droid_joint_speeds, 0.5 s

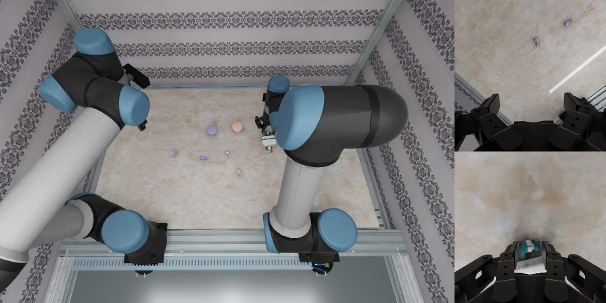R joints -180 -73 124 -141 -90 8, 470 -174 26, -1 0 -100, -15 -99 0, 31. L joints -204 -116 116 -88 -89 17, 328 311 306, -2 2 -100, -66 -75 0, 85. Camera -155 -2 951, 49 1 -87, 0 -100 -2

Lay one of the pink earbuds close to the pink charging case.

[0.05, -0.19, 0.00, 0.19, 0.00, 0.08, 0.63, 0.00, 0.00, 0.00, 0.00, 0.00, 0.00, 0.00]
